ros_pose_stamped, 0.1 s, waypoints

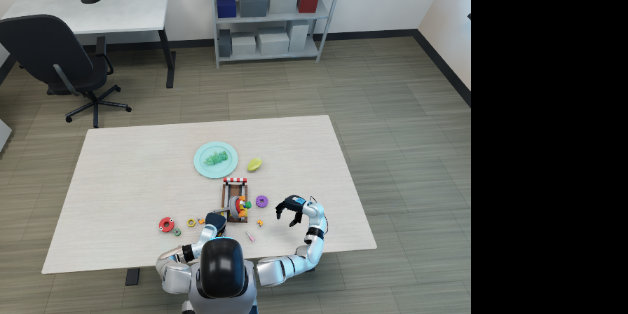R 228 -259 149, -63 53 -57, 65 76 -1, 45, tips -56 55 113, -54 108 120, -62 49 36. L 224 27 60, -17 4 -98, 79 -59 -16, 19, tips 1 68 123, 1 95 129, 42 42 54. Camera -154 -32 1215, 56 -3 -83, -7 -100 -1
right_pose: {position: {x: 0.2285, y: -0.2591, z: 0.1491}, orientation: {x: -0.309, y: -0.830, z: -0.157, w: 0.437}}
right_gripper: {position: 0.0450}
right_thumb: {thumb_x: -0.0563, thumb_y: 0.0547, thumb_z: 0.1129}
right_index: {index_x: -0.0538, index_y: 0.1079, index_z: 0.1204}
right_middle: {middle_x: -0.0620, middle_y: 0.0488, middle_z: 0.0359}
left_pose: {position: {x: 0.2241, y: 0.0267, z: 0.0603}, orientation: {x: -0.888, y: -0.451, z: 0.069, w: 0.056}}
left_gripper: {position: 0.0192}
left_thumb: {thumb_x: 0.0011, thumb_y: 0.0678, thumb_z: 0.1227}
left_index: {index_x: 0.0009, index_y: 0.0954, index_z: 0.1288}
left_middle: {middle_x: 0.0418, middle_y: 0.0418, middle_z: 0.0541}

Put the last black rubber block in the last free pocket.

right_pose: {position: {x: 0.2290, y: -0.2590, z: 0.1491}, orientation: {x: -0.310, y: -0.829, z: -0.158, w: 0.438}}
right_gripper: {position: 0.0486}
right_thumb: {thumb_x: -0.0562, thumb_y: 0.0552, thumb_z: 0.1130}
left_pose: {position: {x: 0.2227, y: 0.0244, z: 0.0584}, orientation: {x: -0.889, y: -0.448, z: 0.073, w: 0.059}}
left_gripper: {position: 0.0015}
left_thumb: {thumb_x: 0.0011, thumb_y: 0.0677, thumb_z: 0.1227}
left_index: {index_x: 0.0010, index_y: 0.0958, index_z: 0.1290}
